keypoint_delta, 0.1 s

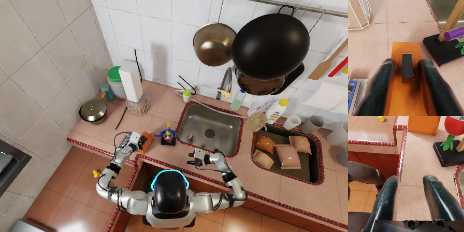R 103 1003 354, -82 53 21, 24 -1 97, 28. L -177 1021 488, 39 50 77, 89 0 -45, 26. Camera 1131, 1 84 54, 100 -2 0

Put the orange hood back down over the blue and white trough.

R500500500499500495501500504 L500500500477500512523500488
